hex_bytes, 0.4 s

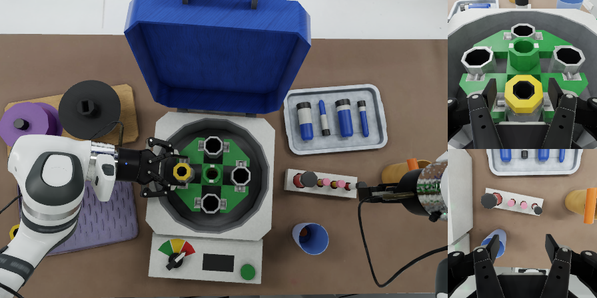R 328 580 4, 0 100 0, 100 0 7, 67. L -87 715 57, 87 49 -6, -6 0 -100, 64. Camera 851, 2 99 16, 100 -2 0

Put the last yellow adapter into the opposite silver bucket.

8008008008008008003E386987754A7D672984B43A
